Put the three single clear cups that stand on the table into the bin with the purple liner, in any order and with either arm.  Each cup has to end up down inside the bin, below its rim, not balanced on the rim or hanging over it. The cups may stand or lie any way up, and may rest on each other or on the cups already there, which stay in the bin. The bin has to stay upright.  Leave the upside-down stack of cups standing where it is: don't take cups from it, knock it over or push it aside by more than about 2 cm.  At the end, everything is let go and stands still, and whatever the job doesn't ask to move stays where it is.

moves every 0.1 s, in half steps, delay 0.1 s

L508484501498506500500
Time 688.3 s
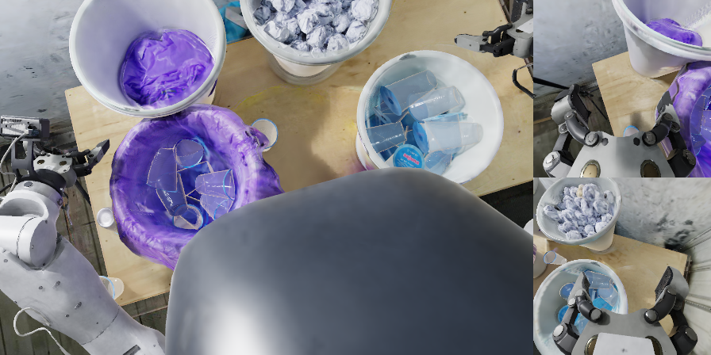C581 R595657348451558565581502559121e623663241 L406684302503558581600502495121e445679193

L516468504496512499500
L533448507493520503493
L548442505492528503493e413476501
L577440499491536505492e400468493
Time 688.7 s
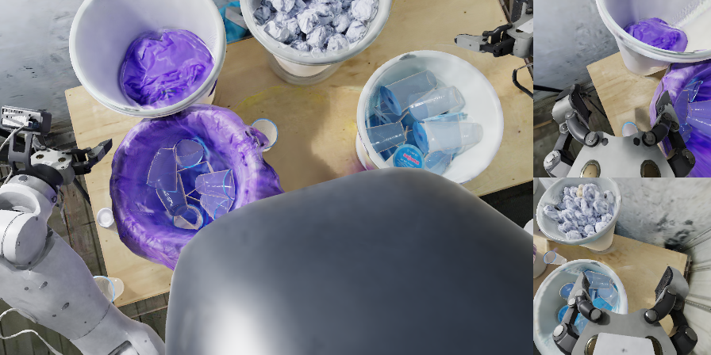C581 R595657348451558565581502559121e623663241 L413675302515561578598500482115e437677195

L593454489487542508495
L615466487487544506494
L622474484489542506500e417454502
L627490478488542510495e422454505
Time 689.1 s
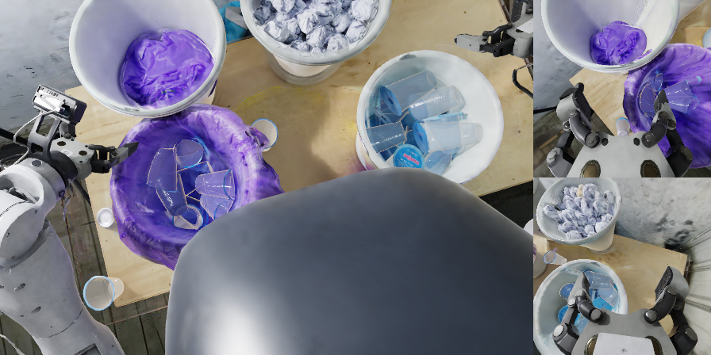C581 R595657348451558565581502559121e623663241 L435668299534569564589500454109e421671197

L627498476490542511500
L629500477491542509494
L629502479491540509500e458460554
L627504478492540511500e462456567
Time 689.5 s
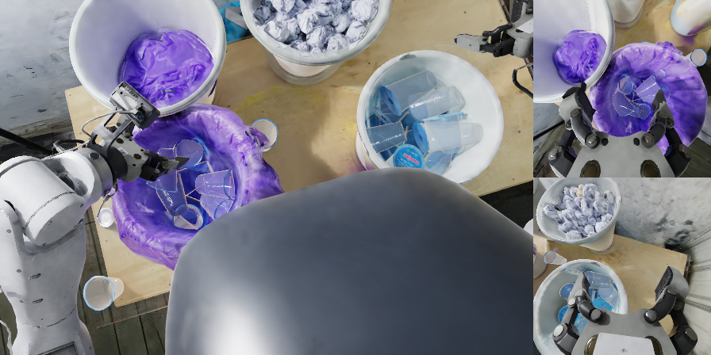C581 R595657348451558565581502559121e623663241 L461668295546575548572500431102e412664204

L627506476492542513500
L629508477492542513500
L629510479492542511500e507462600
L625518474494542513500e518462600
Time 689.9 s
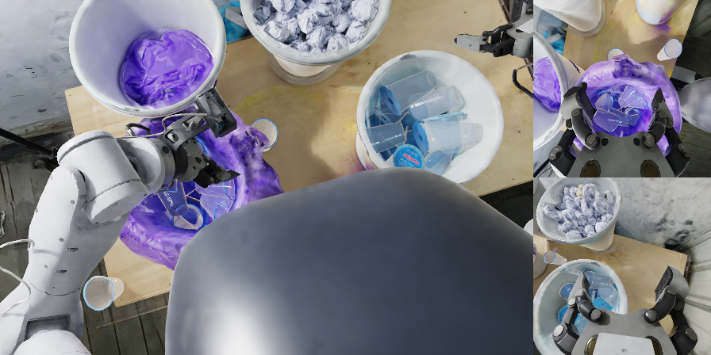C581 R595657348451558565581502559121e623663241 L487670290551581528549500413102e411657220

L623524474496540516500
L618540467496540516500
L611554462493540517500e559480579
L596572453495538523500e559480569
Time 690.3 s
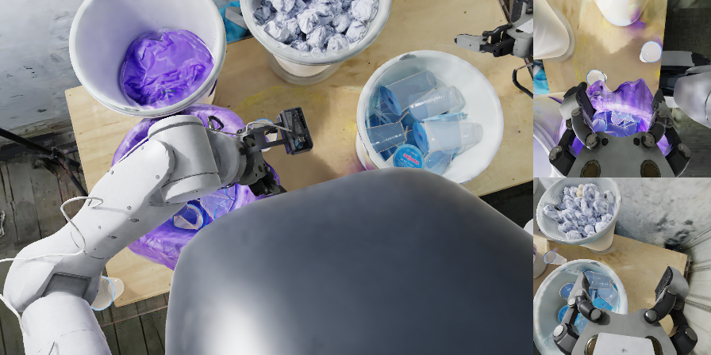C581 R595657348451558565581502559121e623663241 L511678283547587511523500403102e420653237

L586580452496536526500
L574586448498534526500
L564584449498532528500e572484547
L551574455498526526500e562476546
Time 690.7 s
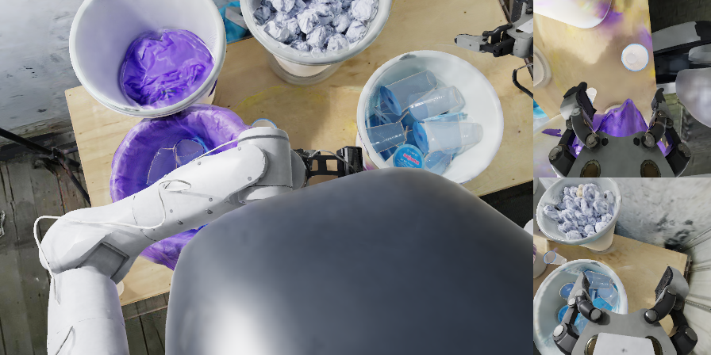C581 R595657348451558565581502559121e623663241 L526695273532595500499500400102e433651247

L541562468501520522500
L525550479502512514500
L516540486501506508500e519480519
L507522495e504476517
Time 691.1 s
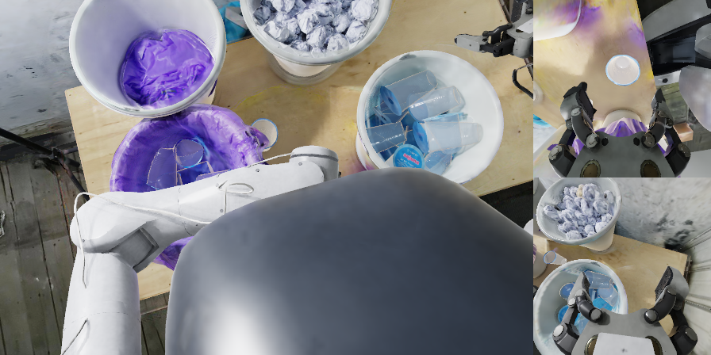C581 R595657348451558565581502559121e623663241 L532705268522598497490499401102e442649252

L498506502
hold
hold
hold
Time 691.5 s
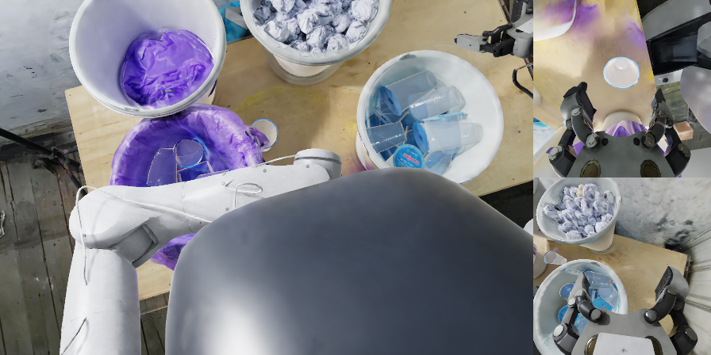C581 R595657348451558565581502559121e623663241 L532706268520598497489500401102e443647254

L504514501
L508528501
L510546499e509488509
L512556498e510486512
L506556503
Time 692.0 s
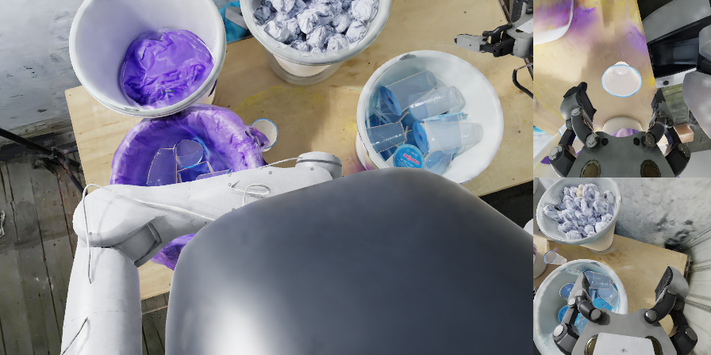C581 R595657348451558565581502559121e623663241 L535714268521598497489500401102e444647254

L508552501
L508536497500502500494
L505524497500502500494e507492507
L502514500500500500488e504484511
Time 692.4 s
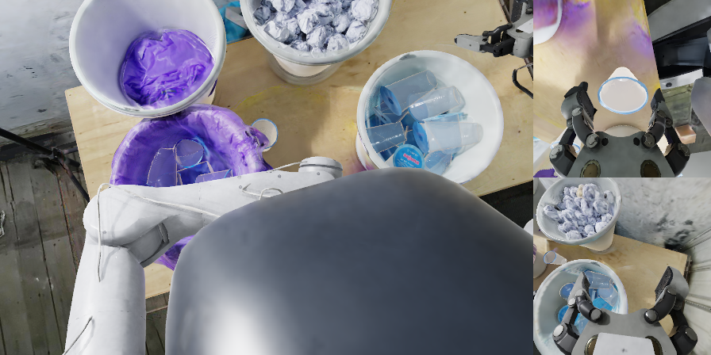C581 R595657348451558565581502559121e623663241 L536722268521598497489500401097e447647255

L500508502502500500488
L500504502502500500488
L500502500500500500488
L500500500500500500488
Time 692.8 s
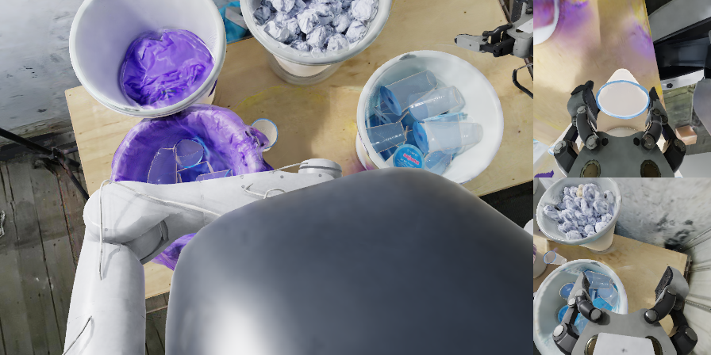C581 R595657348451558565581502559121e623663241 L536723268521598498489500401081e447645256

L500500500500500500488
L500500500500500500488
L500500500500500500488
L500500500500500500494
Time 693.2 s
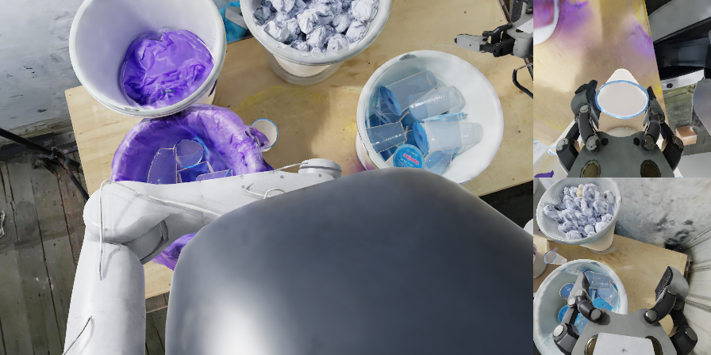C581 R595657348451558565581502559121e623663241 L536723268521598498489500401075e447645256

L498482502500500500494
L496466501500500498494
L492444503499500490504
L486432502498498486500
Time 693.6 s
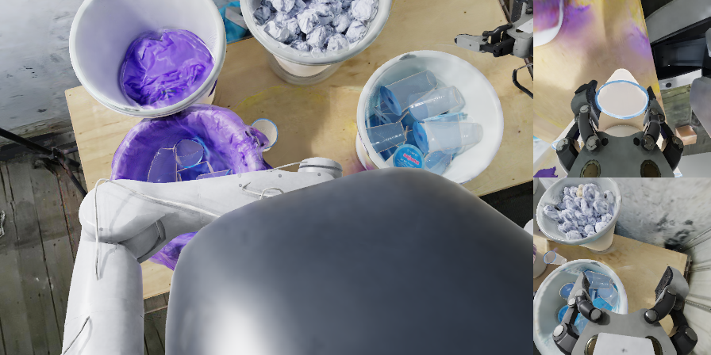C581 R595657348451558565581502559121e623663241 L535717267524597497489500401075e443643256

L475416504499496478500
L471404502500496472500e411468487
L465408503500494476500e416468482
L465414505499494480500
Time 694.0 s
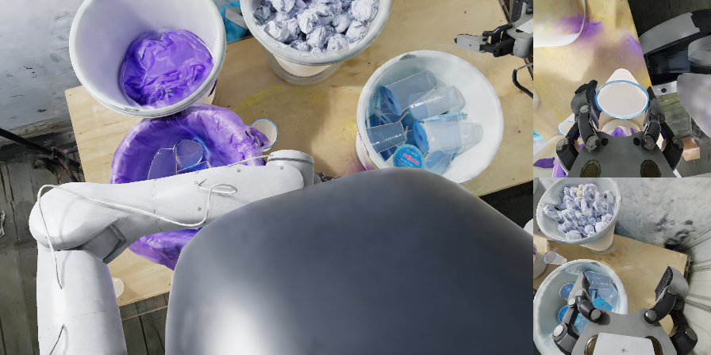C581 R595657348451558565581502559121e623663241 L530699267540592497492500400075e429639254

L471432504500494484500
L475444504502496488500
L488468500501498494500
L495488503
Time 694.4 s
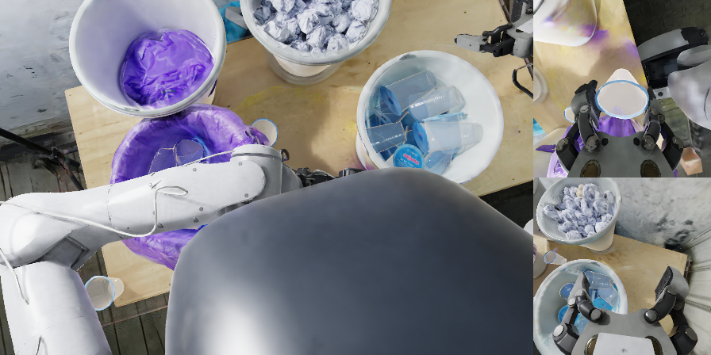C581 R595657348451558565581502559121e623663241 L526688267548588498495500400075e420636250

hold
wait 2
L488478502498498498500
L476454500
L461432504501496492500
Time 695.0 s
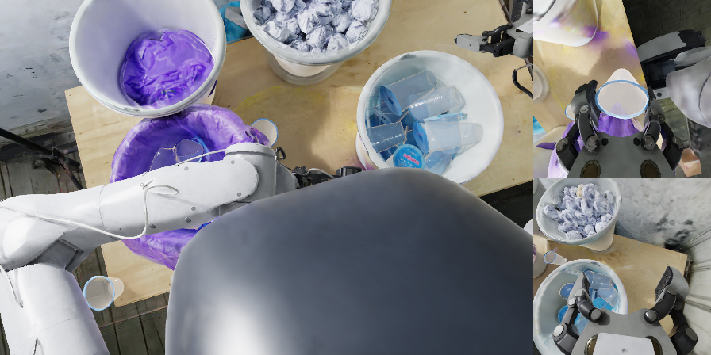C581 R595657348451558565581502559121e623663241 L523684267549587497496499400075e416633248

L455420503502494486500
L436410509502490484500
L422404509502488484500
L403412516503486490500
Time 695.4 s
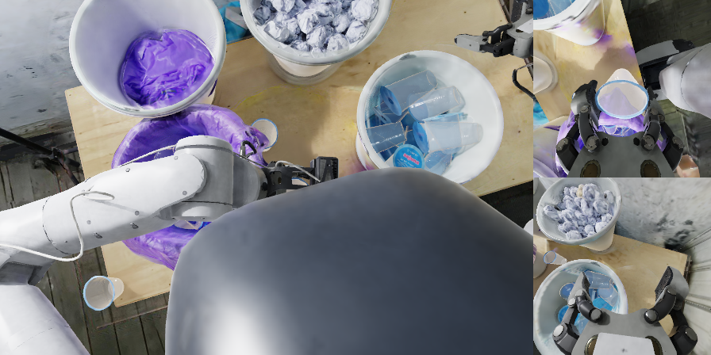C581 R595657348451558565581502559121e623663241 L511667268558582500501499400075e404626239

L390424518503488494500
L378458520502488502500
L370488521501486508500
L385540513500488516500
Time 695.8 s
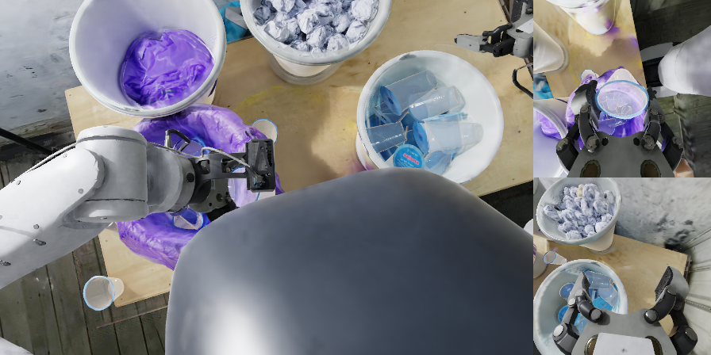C581 R595657348451558565581502559121e623663241 L488657270557582505509500400075e391620223

L400580509498490524500
L436612495494498525500
L461624490494502525500
L482618483493506523500e514548516
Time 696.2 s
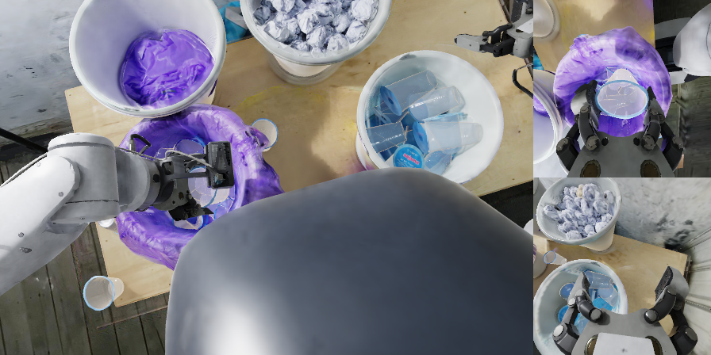C581 R595657348451558565581502559121e623663241 L473676272542591507512502401075e389621215

L488606482493508521500e517548521
L496586487496508516500
L498574490496506512500
L499550494497504506500
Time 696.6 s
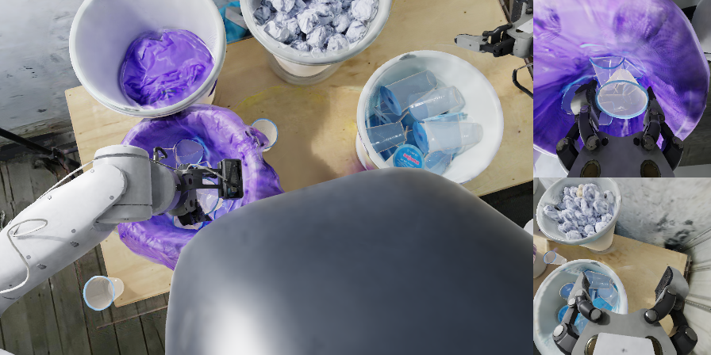C581 R595657348451558565581502559121e623663241 L470694270530595503508501400075e391628218

L501532494
L500518498500500502514
L502512498500500502514
L502506498500502500510
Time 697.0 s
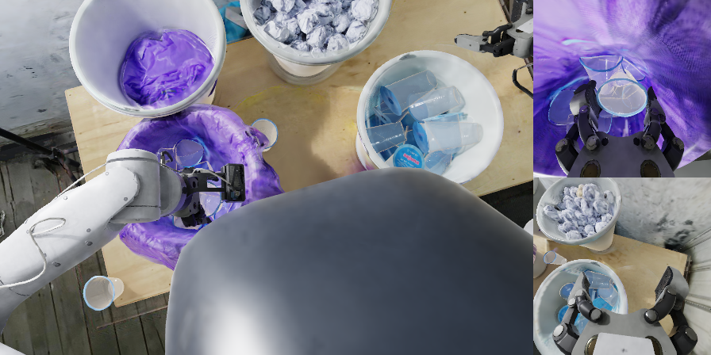C581 R595657348451558565581502559121e623663241 L470699270529596502507500400086e392630218

Le499492504
Le499492504
hold
hold
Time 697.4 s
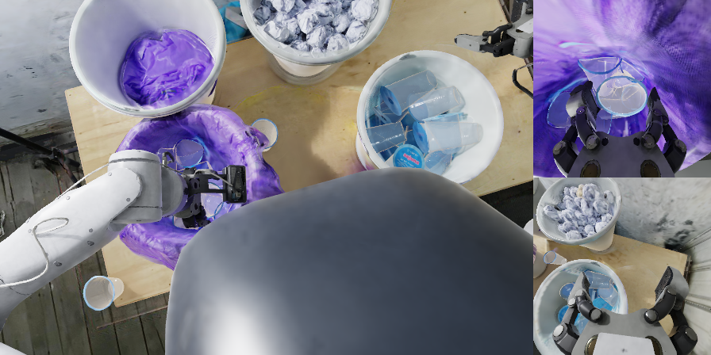C581 R595657348451558565581502559121e622663241 L471699269529596502506500400088e392629219

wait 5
R482502495500500500495 L496484501500498500500
R467506489502502502495 L492468501
R442510481502502502492e511500467 L478452501501490496500
R427514475501502504494e516496462 L466442499501484494500
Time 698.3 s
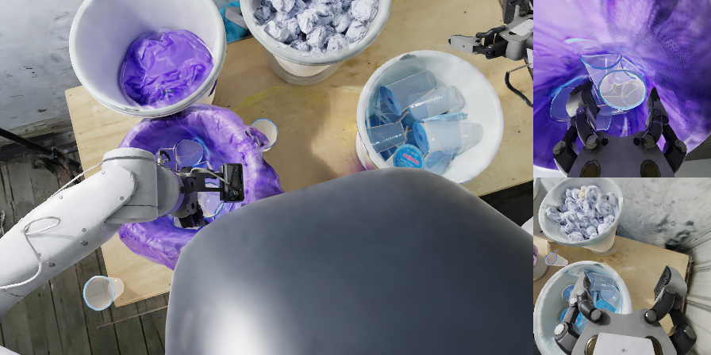C581 R589657347451556567582503557116e622664239 L469694269530595502509499400088e390626215

R406522464500502500493 L444434498503472492500
R391524460502502502495 L432428496503466492500
R375522455503500505493 L413430487503460492500
R373524455503502507495e479520477 L406430480505458493500
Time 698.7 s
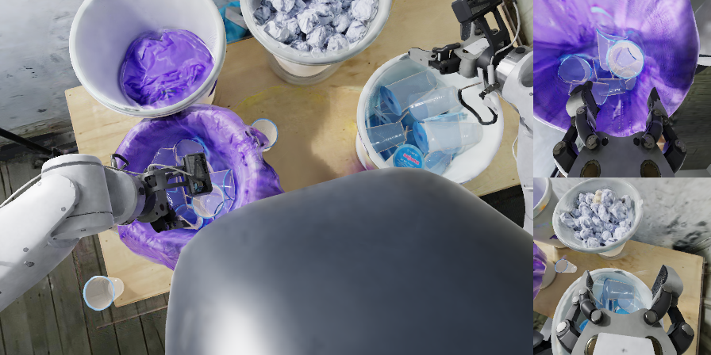C581 R570661340453555569584503554108e620667233 L456680268535593511532499405088e386615199

R370524452503502507493e479520481 L396450466505456497507
R370526450503502505495 L395466456505456497507
R368526450503502507492 L398496440503456496508
R368526450505502509494 L401518433501456496505
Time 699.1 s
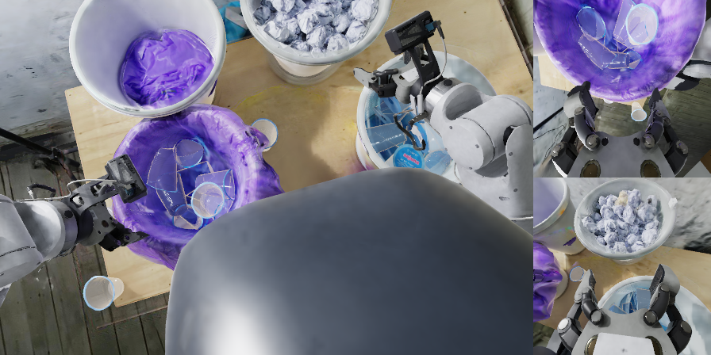C581 R545666332455551573586505550100e614672230 L435673260533591526560501420095e390601173

R375532443505502509493 L412544424498458498506
R378540436503502508495 L422560424500460498500
R401558421503504508500 L438570416501462496500e552440447
R421570407502504510500 L446574411501462496500e546446462
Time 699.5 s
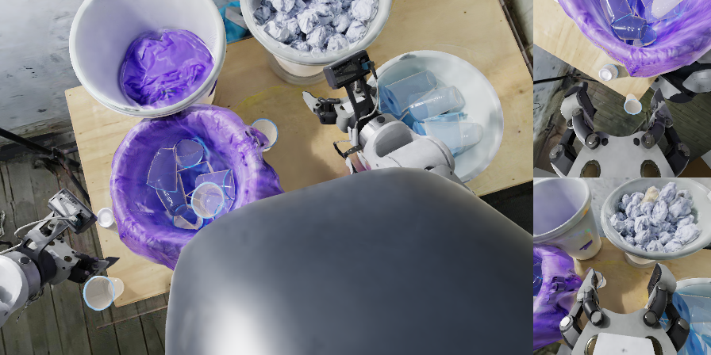C581 R524673321456544578588506546093e607676223 L418683247526589537581502441100e400589155

R462596403501504510500 L456574403499464496500
R491612412501506508500 L464570400499466494500
R518628434499508504500 L470562401501470496500
R525628451499504504500 L474556403503474496500
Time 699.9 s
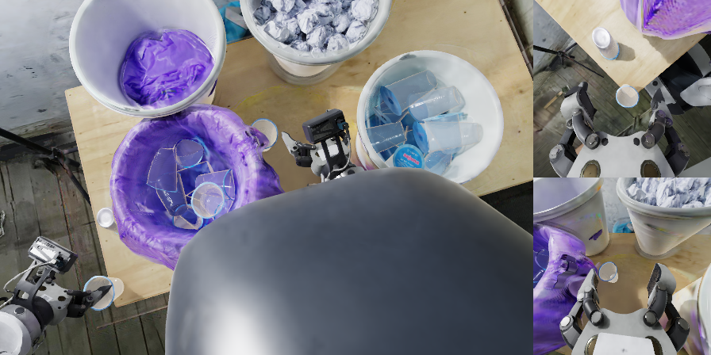C581 R520691306456537582590511543093e608674207 L410696229518588544592501461100e407582149

R512602490494498499500 L482548418501480496500
R495578519491492493500 L486542431500484498500
R481540532497492495500 L494536461500492498500
R480528523496496497500 L499534478498494498500e480508515
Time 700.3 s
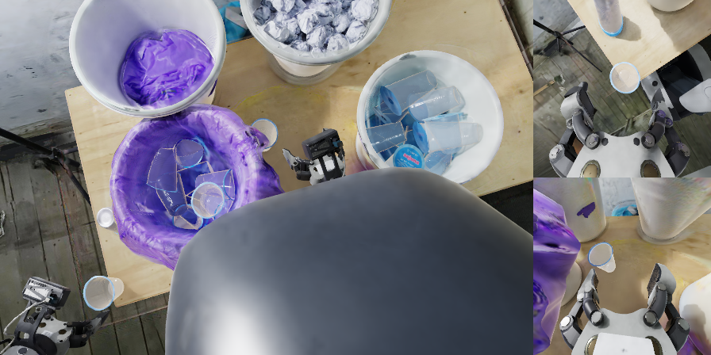C581 R520707307454541579588511546093e608673204 L406705215514587547596500472100e409581148

R486514510 L503520496e482506515
R493504503 L507508495
hold
hold
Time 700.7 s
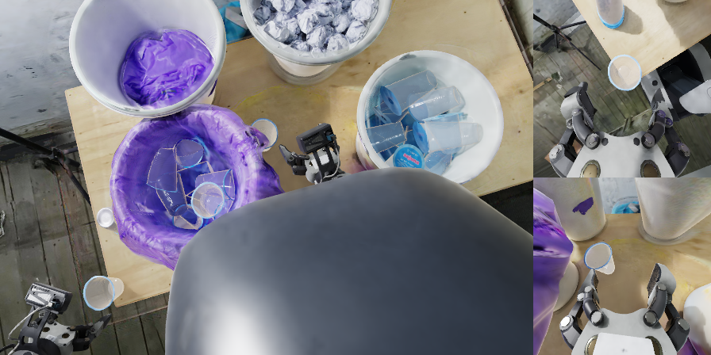C581 R518709308454542578588511546093e606675207 L407707215514587547596500473100e408582149

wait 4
R489508494502492500500
R477516491504484503500
R466532487503478505500
R455542487505474507500
R447552504505474507500
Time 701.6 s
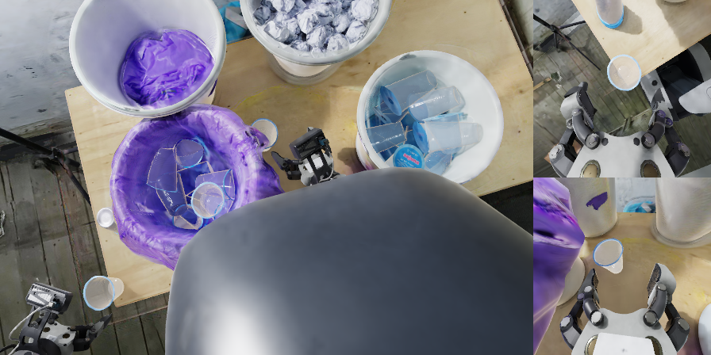C581 R510714305440537571579513560093e606676210 L407707215514587547596499473100e408582149

R442556522503474507500
R445530532497476504500
R452506535492478499500
R465492531494486499500
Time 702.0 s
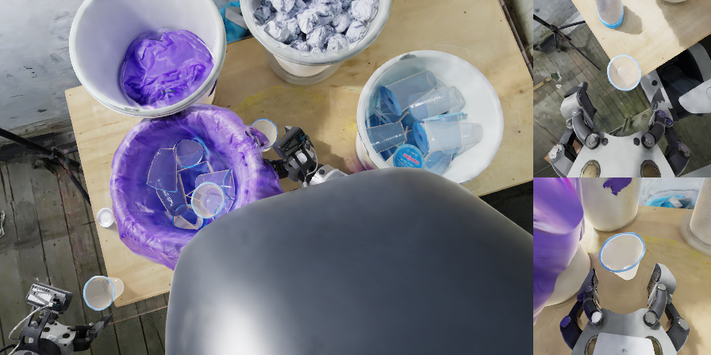C581 R499721309427537558566517573093e602679219 L407707215514587547596499473100e408582149

R476496525
R486502510500498500494
R491502505500500498494
R497500504500500498488
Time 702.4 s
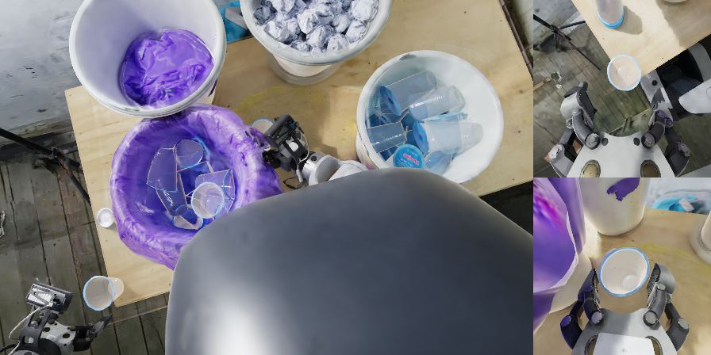C581 R496721312426538556565518574088e599680224 L407707215514587547596499473100e408582149

R500500502500500500488
R502500500500500500488
R502500500500500500488
R502500500500500500488
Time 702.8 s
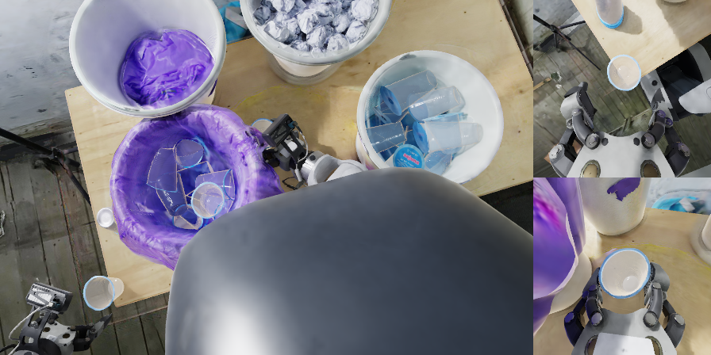C581 R495721312426538556565518574072e599680224 L407707215514587547596499473100e408582149

R502500500500500500488
R502500502500500500488
R502500502500500500494
R502500502500502500494
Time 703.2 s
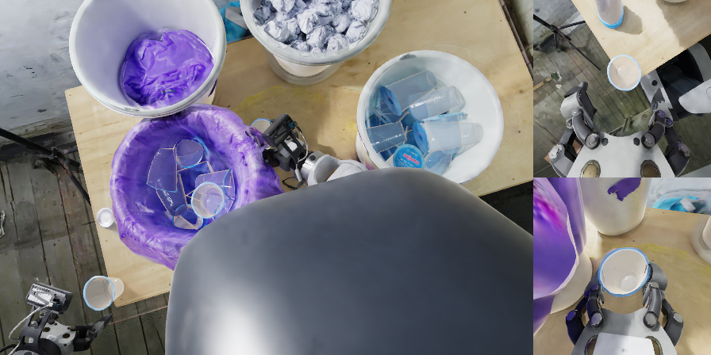C581 R495721312426538555564518574069e599680224 L407707215514587547596499473100e408582149

R502500502500502498494
R518494501502506500504
R533488499504510501500
R550484491506520501500
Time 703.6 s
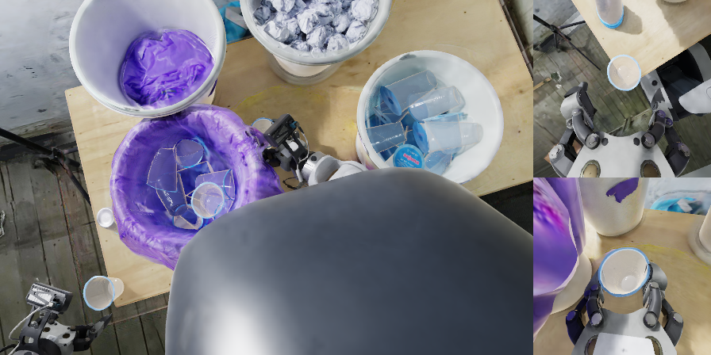C581 R498720312428537558567517572069e600679221 L407707215514587547596499473100e408582149

R559478484510528501500
R565460469510532499500
R568444464508534499500
R551416469504524499500
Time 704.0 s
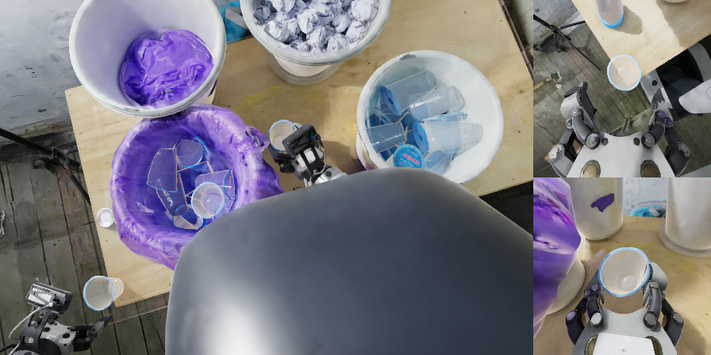C581 R511711309443532576582513556069e605676211 L407707215514587547596499473100e408582149

R538402475501514496500
R517394492503506496500
R502406498500500498500
R493422505500496498500
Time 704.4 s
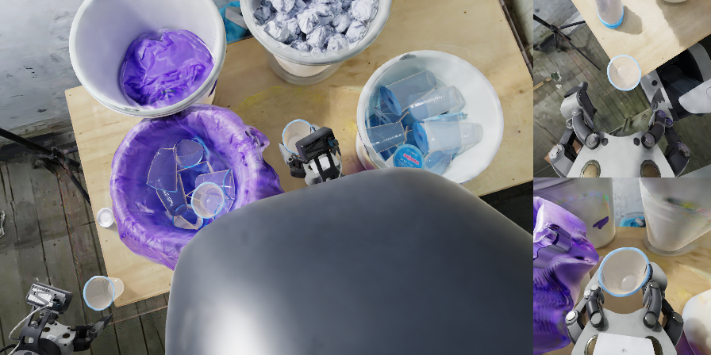C581 R515694305448535578585511552069e609673206 L407707215514587547596499473100e408582149

R490432511500496498500
R495462509
R499480506
R502498502
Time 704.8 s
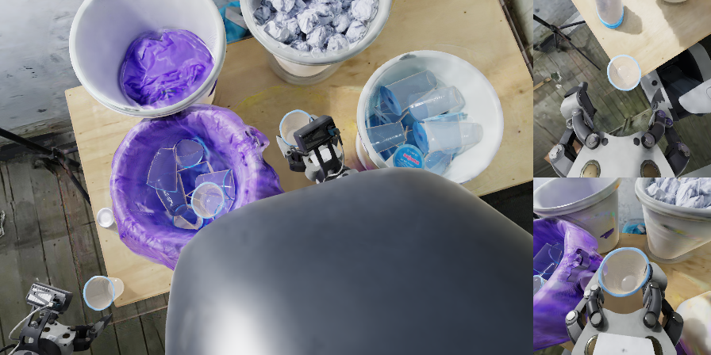C581 R513686306447535577584510553069e608675210 L407707215514587547596499473100e408582149

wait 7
R491478507500498500500
R480456513500496500500
R464428523500488500500
R453418528498482498500
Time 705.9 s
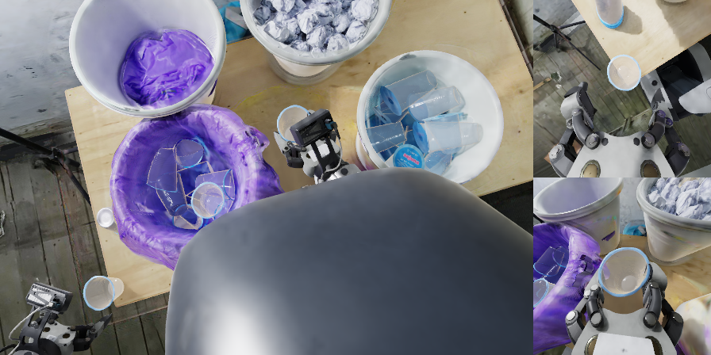C581 R510680308445538574582510556069e604677217 L407707215514587547596499473100e408582149

R436400521498478500500
R422390509496474499500
R403396484496470499500
R395408468496470499500
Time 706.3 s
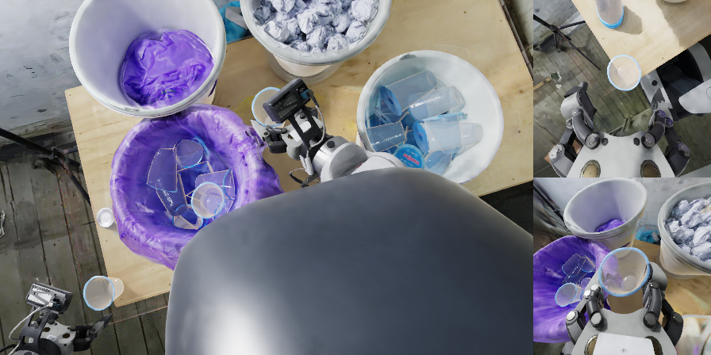C581 R496662309434543561572511569069e591681235 L407707215514587547596499473100e408582149

R386450449492466497500
R382478438493466495500
R388524437491466493500
R394550438493464495500e466490525
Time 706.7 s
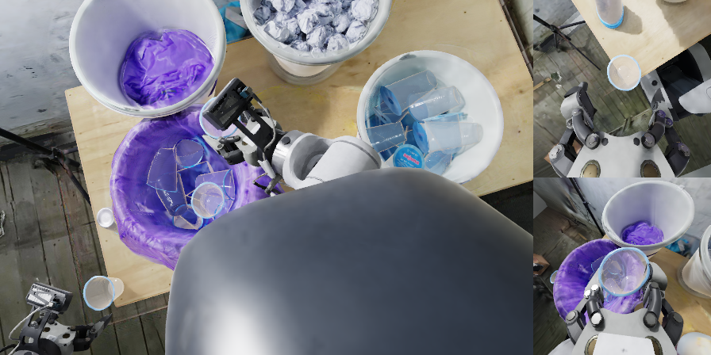C581 R473658297424549542554514583069e576680249 L407707215514587547596499473100e408582149

R405578446491466491500e481492521
R412590451492466487500
R420594452492464487500
R426594451492464487500
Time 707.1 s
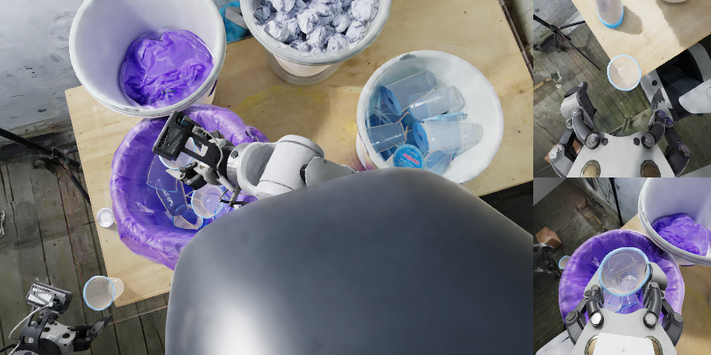C581 R455675286420557518532516593069e570678252 L407707215514587547596499473100e408582149

R444588453494468487500
R459582451496470489500
R473570464497478492500
R482562473497484492500
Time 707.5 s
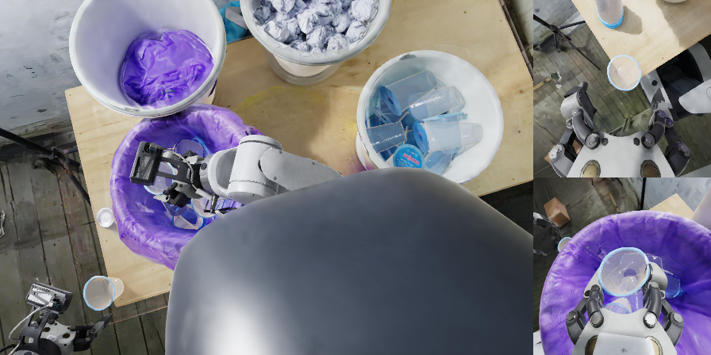C581 R446691278423563500514517598069e565678253 L407707215514587547596499473100e408582149

R488540484499492496500
R493526493
R496514497500498500518
R499512496498498500518
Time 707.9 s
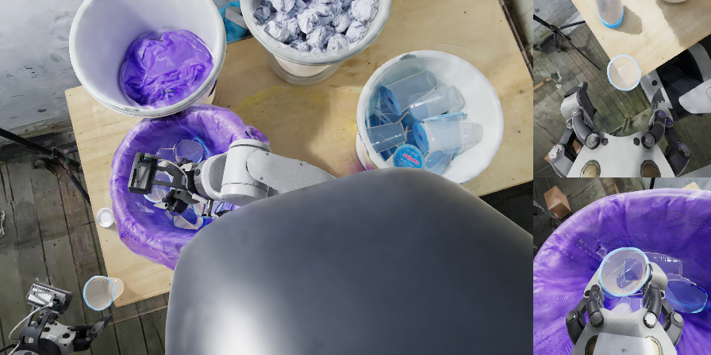C581 R444697276424565497511517598073e564677253 L407707215514587547596499473100e408582149

R498504498498500500513
hold
hold
hold
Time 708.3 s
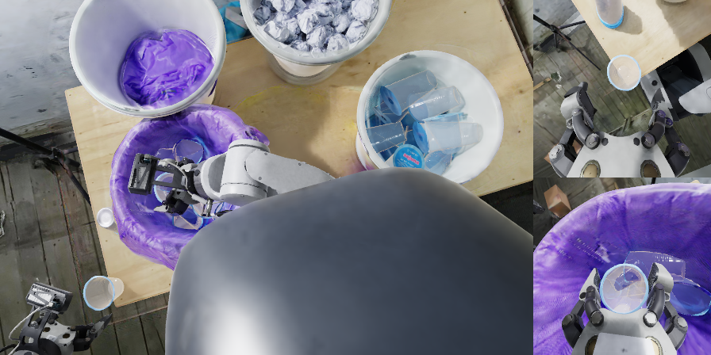C581 R444698276424565497511517598086e564677253 L407707215514587547596499473100e407583150

hold
R508486503 L503516505
R513470506500502502500 L505530509502502500500
R528448516503508505500 L508544515
R541440522505512507500 L509552520
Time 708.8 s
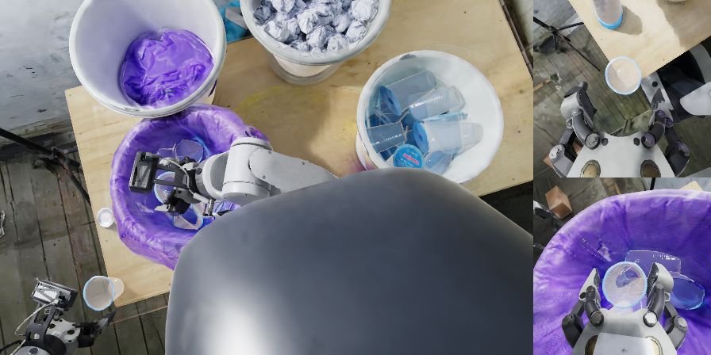C581 R447693276424565499513517598086e566678253 L408712217514586548596500472100e403586152

R558428531507518509500 L511550522
R573424537509524509500 L509544520
R587422543511526510508 L504532515500502500494
R596428547511528510508 L504524511500502500494
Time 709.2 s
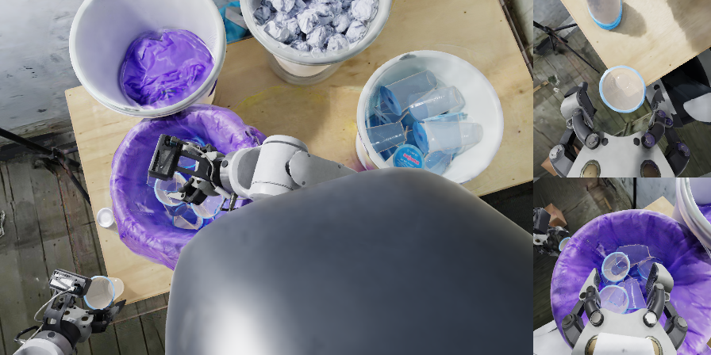C581 R460678283421559514527514595088e576678252 L410721221515586548596500471099e397593157

R603442556511528510513 L499514506500500502488
R606454560511526508510e588490495 L500504502500500500488
R611472569510524503514e592484493 L498500500500500500488
R613480573510522503510 L496500497500500500488
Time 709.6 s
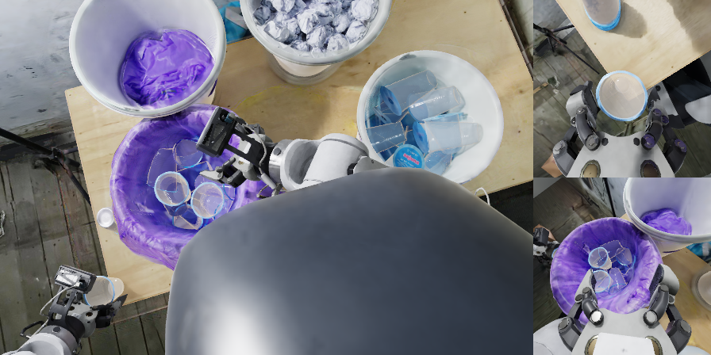C581 R481667295421553532543510590104e590677249 L410722222515586548596500471084e396595159

R612488577508524503506 L496500499500500500488
R612490575508524501500 L496502499500500502488
R607490570508520499500 L496502499500500502488
R601490567508518499500 L498500500500500500488
